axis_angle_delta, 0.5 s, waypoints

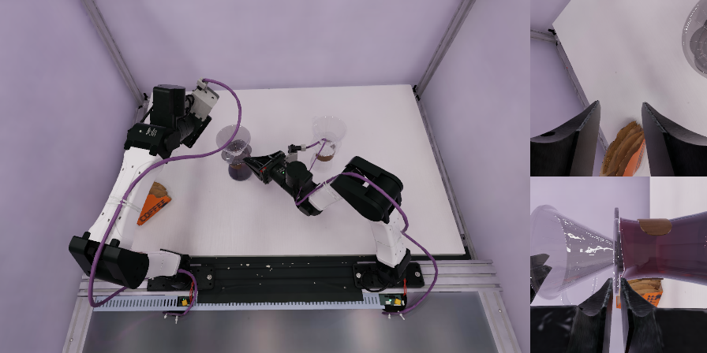R 337 100 134, 74 67 -2, -2 -1 -100, 7. L 355 261 283, 78 -8 -63, -45 -76 -47, 41. Camera -171 23 939, 48 3 -87, -1 -100 -4

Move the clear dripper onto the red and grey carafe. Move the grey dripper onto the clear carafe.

right position: -2.0 -2.2 0.7; rotation: -0.22 -0.98 0.00 2.0; gripper: 3.2
left position: -4.3 -13.9 -0.5; rotation: -0.37 -0.54 -0.75 6.9; gripper: 4.2
